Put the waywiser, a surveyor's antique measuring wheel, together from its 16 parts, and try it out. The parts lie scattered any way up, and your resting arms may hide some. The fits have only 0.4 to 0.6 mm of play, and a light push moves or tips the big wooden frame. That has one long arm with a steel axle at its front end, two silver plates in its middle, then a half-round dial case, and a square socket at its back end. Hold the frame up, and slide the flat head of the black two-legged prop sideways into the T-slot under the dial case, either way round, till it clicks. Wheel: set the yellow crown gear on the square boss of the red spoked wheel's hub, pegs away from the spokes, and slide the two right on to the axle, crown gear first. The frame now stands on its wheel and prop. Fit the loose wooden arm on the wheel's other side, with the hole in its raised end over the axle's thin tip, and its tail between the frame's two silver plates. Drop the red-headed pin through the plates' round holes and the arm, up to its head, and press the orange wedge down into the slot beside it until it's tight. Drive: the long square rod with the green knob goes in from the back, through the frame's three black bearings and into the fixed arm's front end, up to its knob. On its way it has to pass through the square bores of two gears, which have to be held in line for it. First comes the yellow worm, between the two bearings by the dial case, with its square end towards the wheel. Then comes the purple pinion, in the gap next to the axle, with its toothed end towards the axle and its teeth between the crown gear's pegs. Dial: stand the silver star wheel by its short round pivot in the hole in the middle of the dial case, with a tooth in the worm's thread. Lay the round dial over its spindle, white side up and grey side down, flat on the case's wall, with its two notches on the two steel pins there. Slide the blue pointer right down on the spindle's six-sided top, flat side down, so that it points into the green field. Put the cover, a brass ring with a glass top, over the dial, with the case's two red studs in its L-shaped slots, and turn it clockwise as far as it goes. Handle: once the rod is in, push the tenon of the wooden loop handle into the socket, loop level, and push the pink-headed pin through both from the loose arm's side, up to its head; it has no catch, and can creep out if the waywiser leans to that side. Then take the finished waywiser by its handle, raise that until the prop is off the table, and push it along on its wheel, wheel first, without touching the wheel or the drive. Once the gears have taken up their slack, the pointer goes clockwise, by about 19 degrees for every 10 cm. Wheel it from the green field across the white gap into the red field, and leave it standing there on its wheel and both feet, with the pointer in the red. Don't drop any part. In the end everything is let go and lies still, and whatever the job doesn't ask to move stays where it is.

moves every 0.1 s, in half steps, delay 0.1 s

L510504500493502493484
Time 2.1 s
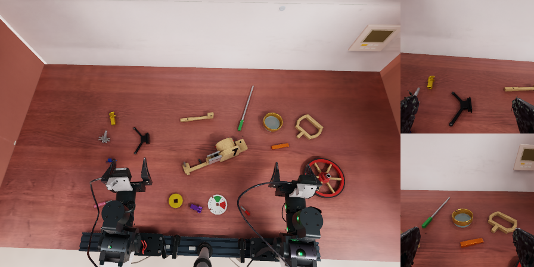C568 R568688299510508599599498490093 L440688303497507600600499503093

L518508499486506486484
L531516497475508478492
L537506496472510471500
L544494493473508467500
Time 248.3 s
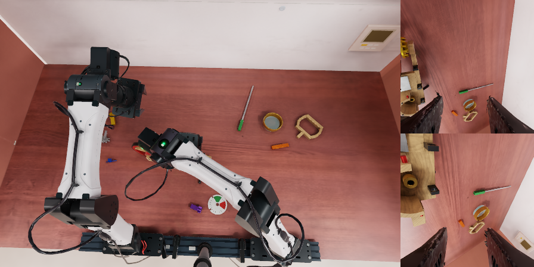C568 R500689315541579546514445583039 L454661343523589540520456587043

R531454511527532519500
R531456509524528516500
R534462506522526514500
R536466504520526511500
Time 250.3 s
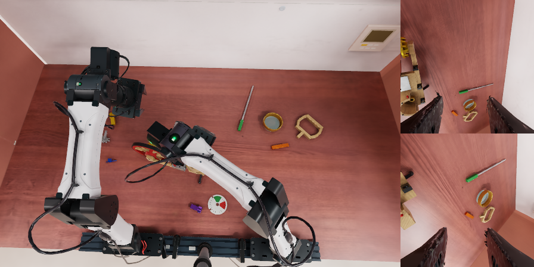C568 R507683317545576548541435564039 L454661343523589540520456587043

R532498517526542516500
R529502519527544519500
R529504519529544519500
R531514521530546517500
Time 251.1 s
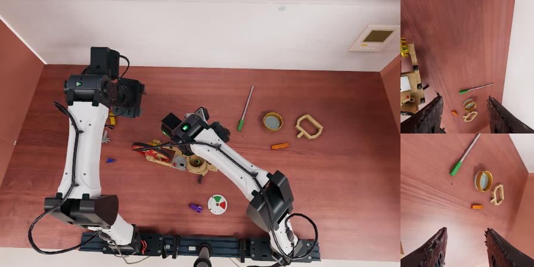C568 R518687323556571543571433518039 L454661343523589540520456587043

R532552526531546509500
R535560524529546509500
R537564524529546507500
R539572523528546505500
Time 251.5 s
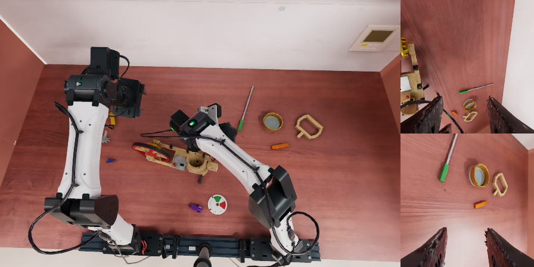C568 R523691326560568541577436493039 L454661343523589540520456587043

R541574521528544505500
R541574519528544505500
R544570515528544503500
R546570514530544503500
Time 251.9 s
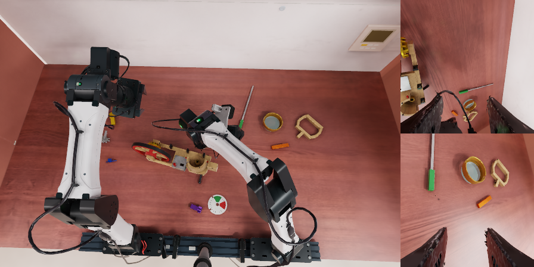C568 R530698329567565536575443466039 L454661343523589540520456587043

R547572512530544501500
R549570508530542501500
R550570506532542501500
R550568502533542499500
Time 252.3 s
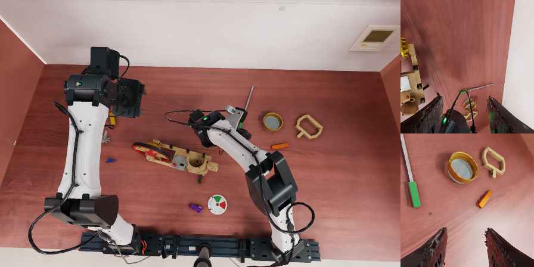C568 R538706331572562531565453441039 L454661343523589540520456587043

R551568500533542499500
R551568498535540498500
R553568497535540498500
R554566493535540498500
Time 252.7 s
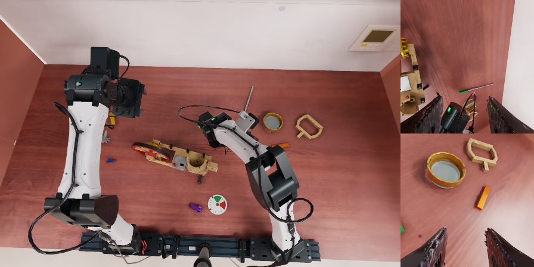C568 R547713331577558525551467420039 L454661343523589540520456587043

R556566491535540498500
R553562488533536495500
R545558487529532495500
R536552488523526496500
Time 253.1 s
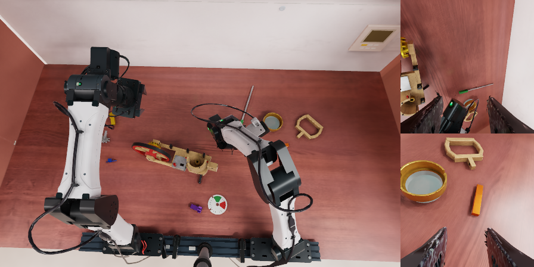C568 R557720330582554519531485406039 L454661343523589540520456587043

R524542492515516496500
R519538495511512496500
R519538495507508495500
R519538495507508495500
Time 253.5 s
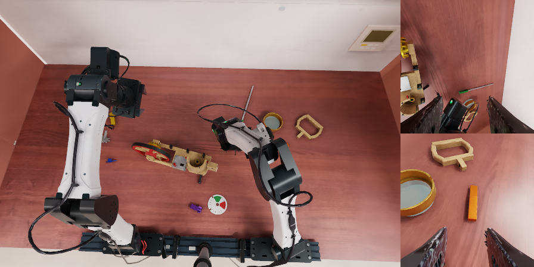C568 R560722330583552517523496403039 L454661343523589540520456587043

R519538493503506494500
R517538495503506494500
R517538493501504494500
R519538493501504494500
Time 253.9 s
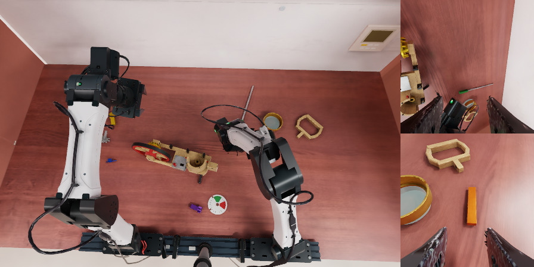C568 R563724330584551517519500402039 L454661343523589540520456587043

R515534494499504496500
R509530495497502495500
R505528497495500495500
R503528496495498495500
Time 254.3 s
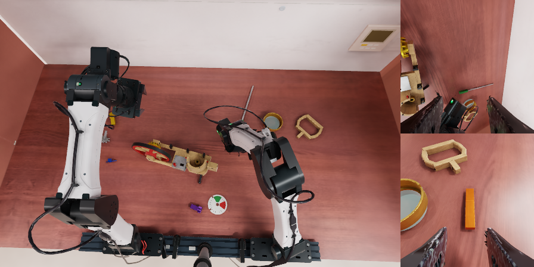C568 R564725329585551516517503402039 L454661343523589540520456587043

R503528496493498495500
R503528496493498495500
R501522496494500497500
R500512498
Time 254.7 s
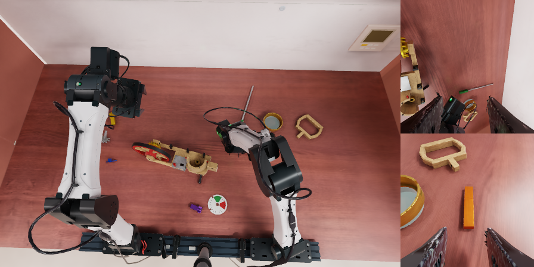C568 R565728329585550515518500402039 L454661343523589540520456587043

hold
hold
hold
R515500509
R528500513502498502500
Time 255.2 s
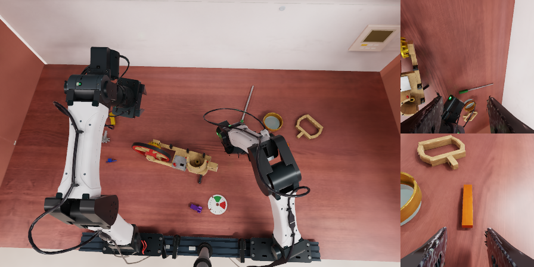C568 R565728329585550516517501402039 L454661343523589540520456587043

R529498507
R529498499492496499500
R518496503494496499500
R518496503
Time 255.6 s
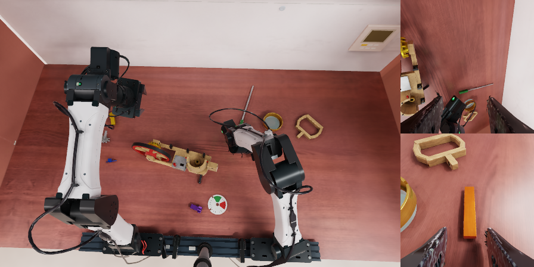C568 R569732330585550515517502401039 L454661343523589540520456587043

R514492502
R514496500
R512496502
R514498500
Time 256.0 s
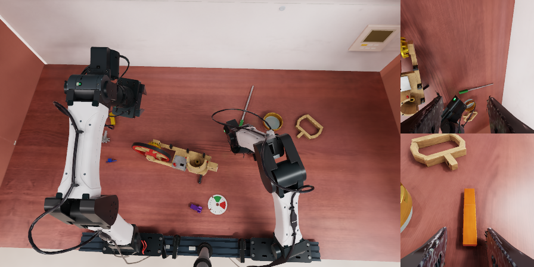C568 R571733330585550515517501401039 L454661343523589540520456587043

R516500501
R514500498
R511498498
R505498497
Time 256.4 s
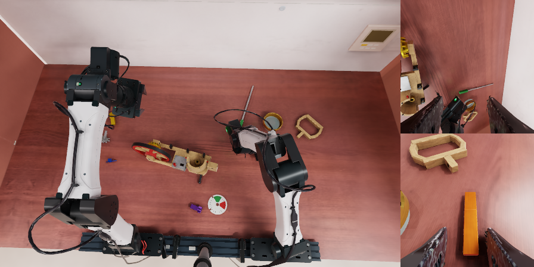C568 R573733331586549516518502402039 L454661343523589540520456587043

R503498496
R501498496
R500498498
R501498496
hold
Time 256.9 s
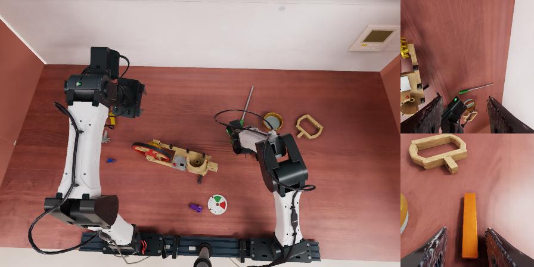C568 R574733331586549516518501402039 L454661343523589540520456587043

hold
hold
hold
hold
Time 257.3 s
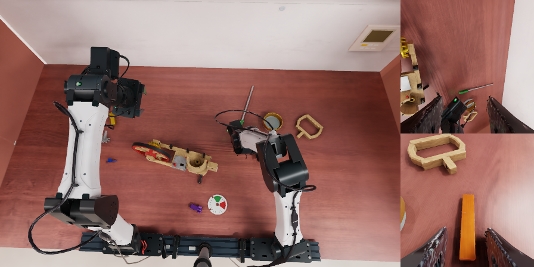C568 R574733330586549516518500402039 L454661343523589540520456587043

R496498501
R496498501
R496498501
hold
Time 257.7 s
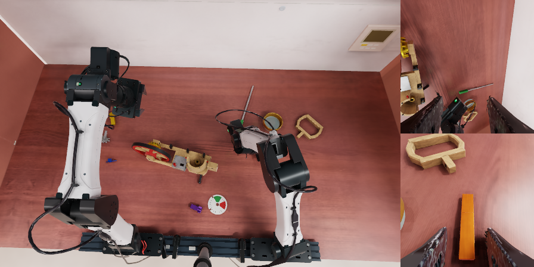C568 R574733330585550515518500402039 L454661343523589540520456587043

R498498502500502498461
R497498504500502498461
R497498506502500498485
R496498510504500499487
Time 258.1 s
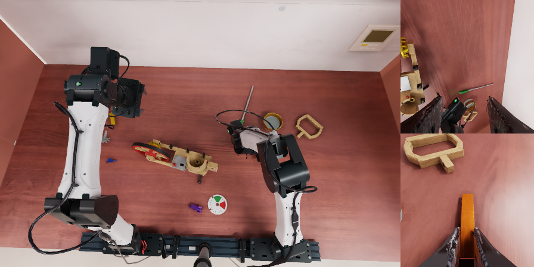C568 R574733329585550514518498402013 L454661343523589540520456587043

R499498508504500499487
R499498508504502499487
R501498508
R501500506
hold
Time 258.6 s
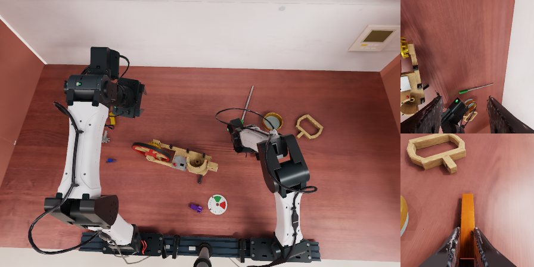C568 R574733331585551515517501401013 L454661343523589540520456587043

R503504496
R503504496
R504502499
hold
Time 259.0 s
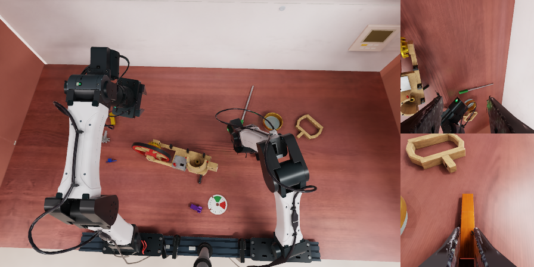C568 R574733331585551515516501401013 L454661343523589540520456587043

hold
hold
hold
hold
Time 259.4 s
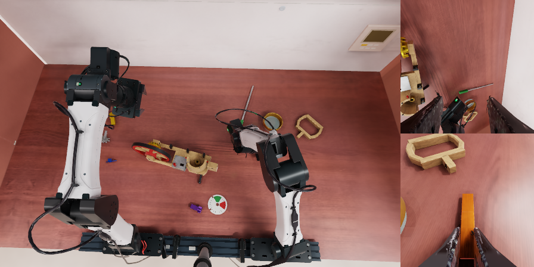C568 R574733331585550515517501401013 L454661343523589540520456587043

hold
R497484508504500503490 L518522503490504496500
R493468515509502506490 L536544504483508491500
R489444516509500508490 L532566513476506488500
R485424516511500510490 L523582522472502487500
R469408515502490511490 L515566517477500490500
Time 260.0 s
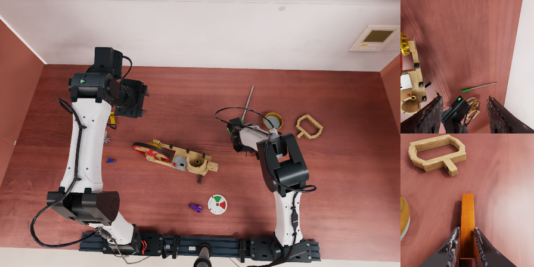C568 R574730331586550513517498401013 L456667344526591532521463590043

R454402519498482512490 L513538510485500493500
R443412515486472510490 L512516502493498495500
R440426508476466510490 L510510504495498495500
R441434502470464509490 L509512506494498497500
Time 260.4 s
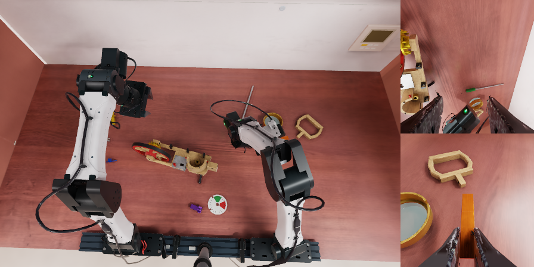C568 R569719332584551518525493403013 L457671344528592528520466592043

R443434499468462509490 L509512506
R444432497468462507490 L507510505
R444430495468460507490 L504508503
R446430493468460507490
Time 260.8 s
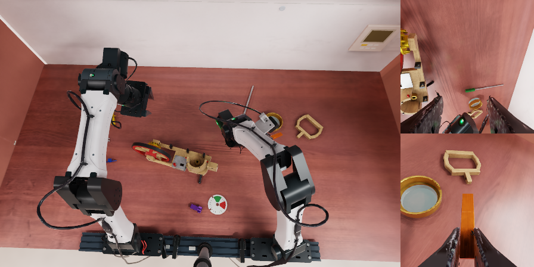C568 R561711331580555523542475413014 L457672345529592526519468593043

R447432489468460507490
R449432488468458507490
R448434485468458507490
R450438484469458505490
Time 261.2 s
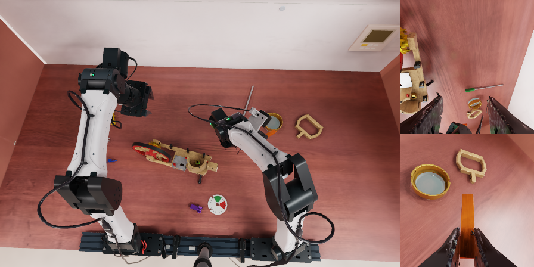C568 R554703329576559527557459429014 L457672345529592526519468593043

R450442484471458505490
R452448482469456505490
R452450482469456505490
R454452482469456505490
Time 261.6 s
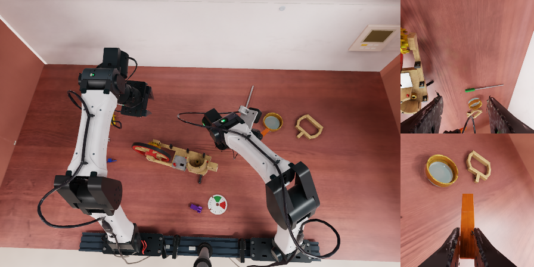C568 R547697326572562531568446451014 L457672345529592526519468593043

R452454482471456503490
R454458482471454503490
R452460482471454503490
R454462482471454503490
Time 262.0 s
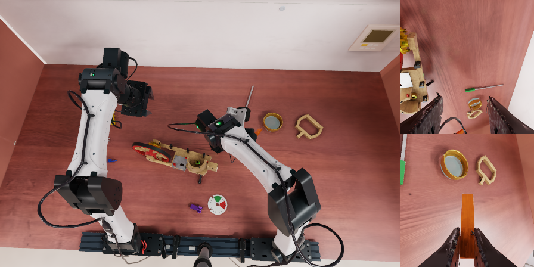C568 R541693323566566536575437480014 L457672345529592526519468593043

R452464484471454501490
R452466484471452501490
R452468484473452502490
R452472486473452502490
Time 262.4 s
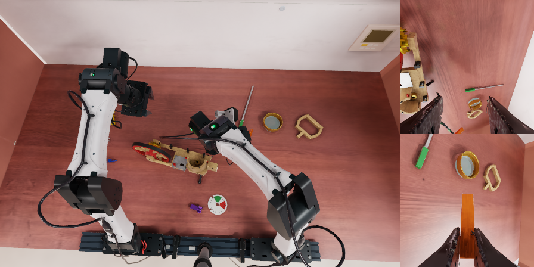C568 R535691321561569538574433504014 L457672345529592526519468593043

R449474488473452502490
R461476490483464505490
R465484490483468503490
R467488491483470503490
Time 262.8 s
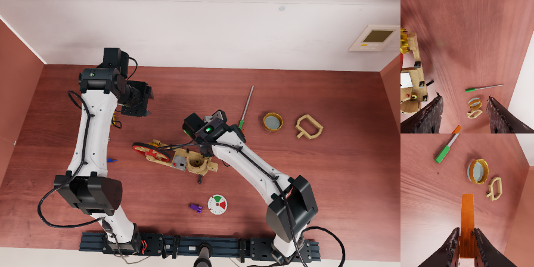C568 R530690320556572541567432529014 L457672345529592526519468593043

R465488492485470504490
R469490493489476506490
R469492493489478506490
R469490493489478506490
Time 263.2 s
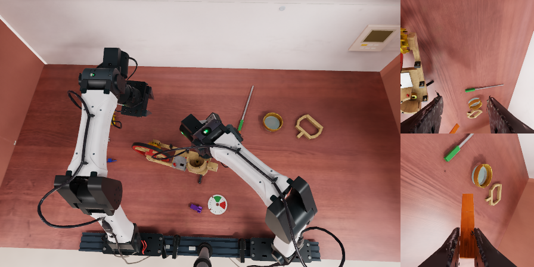C568 R528690319554573542561432541014 L457672345529592526519468593043

R466490494489476506490
R465492492489476506490
R469494493491480507490
R472494495492486509490
